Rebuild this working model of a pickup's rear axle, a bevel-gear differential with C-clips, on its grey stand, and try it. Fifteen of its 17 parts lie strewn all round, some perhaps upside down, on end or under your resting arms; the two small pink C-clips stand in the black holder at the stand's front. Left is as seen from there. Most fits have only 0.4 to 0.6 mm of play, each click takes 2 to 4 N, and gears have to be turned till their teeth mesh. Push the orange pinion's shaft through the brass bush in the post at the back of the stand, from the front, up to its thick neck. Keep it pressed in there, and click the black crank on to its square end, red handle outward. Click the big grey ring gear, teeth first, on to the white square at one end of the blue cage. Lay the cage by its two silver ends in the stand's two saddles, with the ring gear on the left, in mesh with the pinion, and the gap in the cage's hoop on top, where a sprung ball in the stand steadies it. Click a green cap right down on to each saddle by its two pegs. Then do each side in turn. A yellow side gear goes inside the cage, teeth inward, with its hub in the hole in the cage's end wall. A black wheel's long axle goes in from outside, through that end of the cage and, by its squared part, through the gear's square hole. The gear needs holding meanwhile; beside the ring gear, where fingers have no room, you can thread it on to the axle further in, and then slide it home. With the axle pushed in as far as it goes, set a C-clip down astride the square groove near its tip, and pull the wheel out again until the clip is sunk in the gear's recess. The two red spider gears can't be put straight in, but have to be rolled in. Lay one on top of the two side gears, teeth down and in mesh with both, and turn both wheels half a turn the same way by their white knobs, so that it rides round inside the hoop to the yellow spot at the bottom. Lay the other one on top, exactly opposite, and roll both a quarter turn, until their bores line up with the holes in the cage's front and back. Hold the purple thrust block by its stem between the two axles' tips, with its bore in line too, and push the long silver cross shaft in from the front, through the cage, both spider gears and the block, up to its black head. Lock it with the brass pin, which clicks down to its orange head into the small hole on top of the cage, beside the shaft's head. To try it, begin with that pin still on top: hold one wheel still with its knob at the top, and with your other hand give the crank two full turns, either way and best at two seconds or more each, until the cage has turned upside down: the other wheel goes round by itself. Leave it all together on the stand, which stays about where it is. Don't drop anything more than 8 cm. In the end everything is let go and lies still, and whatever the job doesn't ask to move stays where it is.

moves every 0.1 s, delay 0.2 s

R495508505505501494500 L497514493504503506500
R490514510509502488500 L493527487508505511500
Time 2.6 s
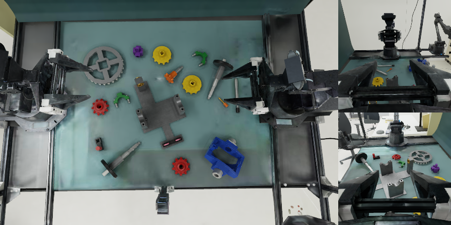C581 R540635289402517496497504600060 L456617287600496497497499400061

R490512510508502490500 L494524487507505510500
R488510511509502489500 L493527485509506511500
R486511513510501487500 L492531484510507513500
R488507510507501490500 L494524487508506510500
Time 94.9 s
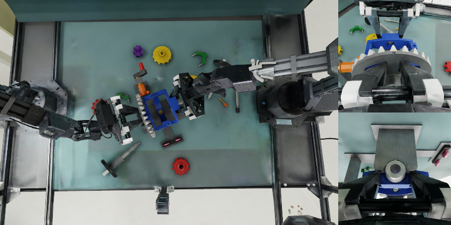C581 R507678287447583484534504406057 L484667276589535528531497405027

L500502502
L499502502
L499502502
L499502501
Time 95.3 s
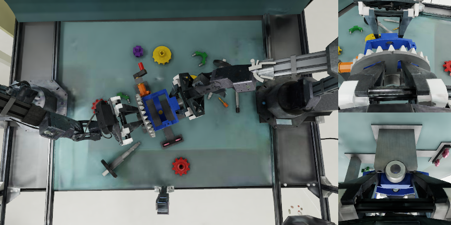C581 R507678287447583484534504406057 L484667276589535528531497405027

L499502501
hold
hold
hold
hold
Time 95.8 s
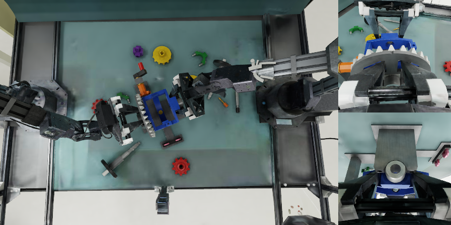C581 R507678287447584484534504406057 L484667276589535528531497405027

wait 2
R508488502 L487495496
R515475504 L473490491
R517471505 L472486488
R518467500 L477489491503501502500
R522467494 L481492498507499505500
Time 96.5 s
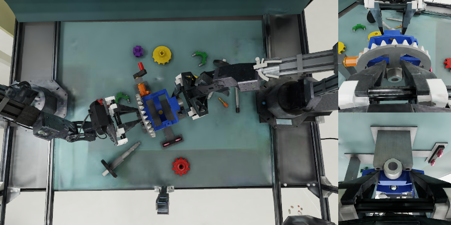C581 R511673287449585484536503407057 L477665274589535529531498405027

R518472492 L485495500506499505500
R513477497504494505500 L490497502509499508500
R509479503507488507500 L493499505513499511500
R507482509509485508500 L495498507514499513500
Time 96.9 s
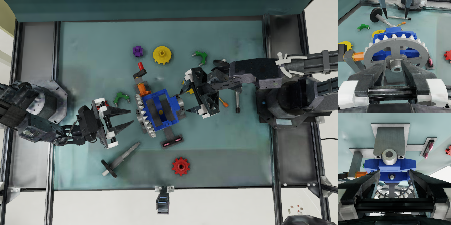C581 R517664286448584484536505407057 L471664275586539533532510406027

R506485513510484507500 L497496506513499513500
R506488514511484506500 L497495506512499514500
R507490514511484506500 L497495507512499515500
R507491513511484506500 L497495507511499516500
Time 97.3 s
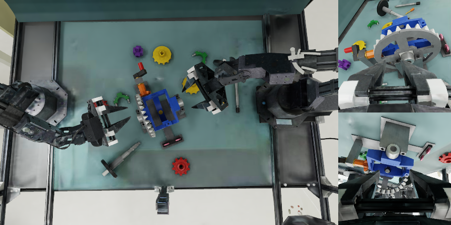C581 R519660289446583484555520419057 L469665278578547542528535411027

R507492514511484506500 L498494507509499516500
R507494514510484505500 L498494509507499517500
R506494514510484505500 L498494509506500517500
R507495514511483505500 L498496509504501518500
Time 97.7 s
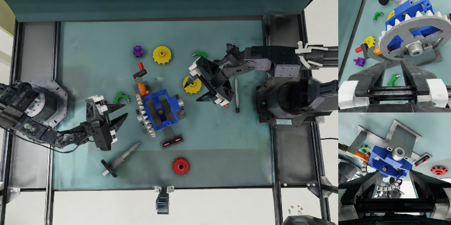C581 R522658294445582483572536440057 L466665282565557551514556419027

R507495514511483505500 L498496508503501518500
R506496514511483505500 L498495508501502518500
R507496514511483505500 L498495508500503518500
R507497514511483506500 L499494508498504518500
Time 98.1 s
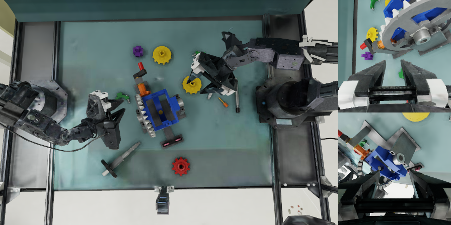C581 R524657299446582482581546465057 L464665286550568553495564423027

R507497514511483506500 L499494507497504518500
R506497515511484506500 L499494507495505517500
R506497514511484506500 L499495507493506517500
R506497514511484506500 L500494507491507516500
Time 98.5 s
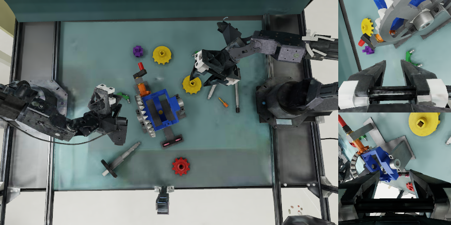C581 R527657303446582481584554491057 L461665289533580550472559424027

R506496514511483506500 L500494507490507514500
R504497510507490504500 L502493504493504507500
R503496509506491505500 L503493502492505505500
R503496508507490505500 L503493502492507505500
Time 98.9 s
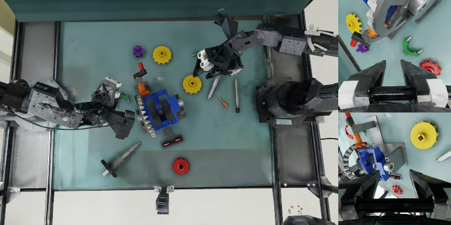C581 R529657307446582480582557512057 L459666293521588542457547423027

R504497509507491505500 L504492504492506505500
R502497506504495504500 L505493502494503502500
R501496505504494504500 L505493502494503501500
R502496506505493504500 L505494502493505502500
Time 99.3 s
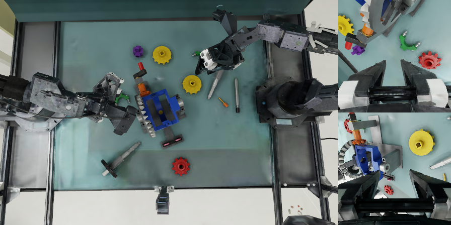C581 R530657309445581480577558525057 L458666294515593535447537424027

R503496508506492505500 L504493504491506503500
R502497508505493505500 L504493503492505502500
R501497506503496503500 L506493501495502499500
R499497502 L507493499497501497500
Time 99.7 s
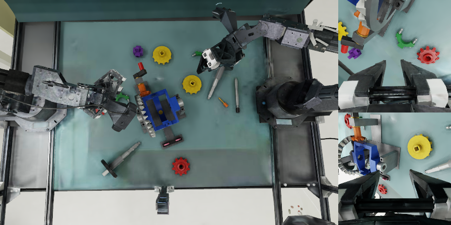C581 R531657311445581479572559537057 L457666295510596526439527425027

R498496501 L508493498498501496500
R498496501 L508492499498500496500
R498496501 L508493499499500496500
R498496501 L507494500499500497500
